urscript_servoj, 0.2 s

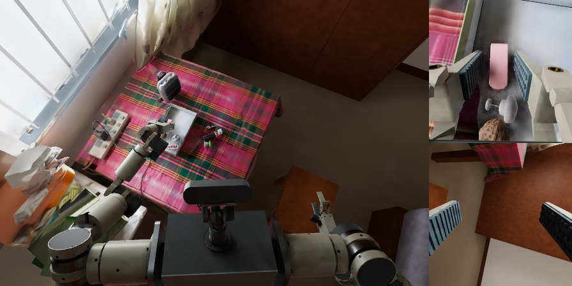R joints 66 -47 48 118 -99 -58 -153, 212 -448 96, 92 0 -39, 39 1 92, 76. L joints -152 -101 128 -71 0 72 -23, 627 221 26, 53 -19 -83, -31 -95 2, 33. Camera 44 17 1248, 36 -2 -93, -4 -100 1
servoj([1.1445, -0.8133, 0.8310, 2.0517, -1.7361, -1.0181, -2.6673]) # right
rq_move(0) # right
servoj([-2.6567, -1.7702, 2.2295, -1.2396, -0.0065, 1.2645, -0.4083]) # left
rq_move(145) # left

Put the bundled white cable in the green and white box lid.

servoj([-2.6561, -1.7700, 2.2296, -1.2435, -0.0065, 1.2662, -0.4085]) # left
rq_move(134) # left
